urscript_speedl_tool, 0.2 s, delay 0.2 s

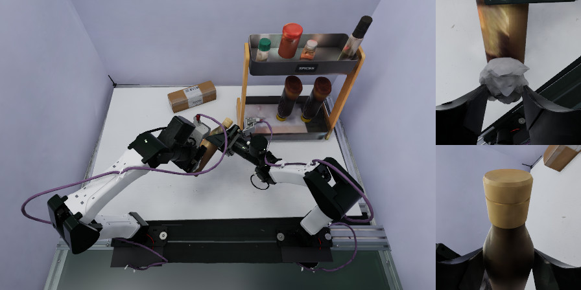R -17 761 474, -77 5 64, 25 94 23, 58. L -91 747 379, 38 82 44, 76 0 -65, 49. Camera 949, 0 86 51, 100 0 0

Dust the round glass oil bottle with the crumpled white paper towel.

speedl(in_tool([-0.007, -0.001, 0.001, 0.02, -0.03, 0.02]), a=5) # right
rq_move(205) # right
speedl(in_tool([0.124, 0.000, 0.019, 0.03, 0.00, 0.01]), a=5) # left
rq_move(239) # left
